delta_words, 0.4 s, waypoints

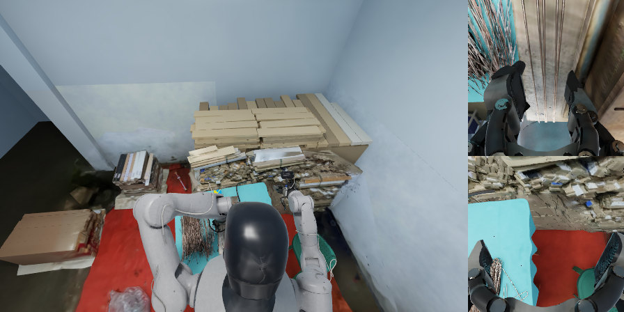R 322 943 617, -9 57 82, 100 2 9, 121. L -46 1019 390, 0 100 0, 98 -1 19, 41. Camera 1128, 1 74 67, 100 -2 0

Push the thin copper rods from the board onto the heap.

L left 1 down 14 ccw 1 open 1
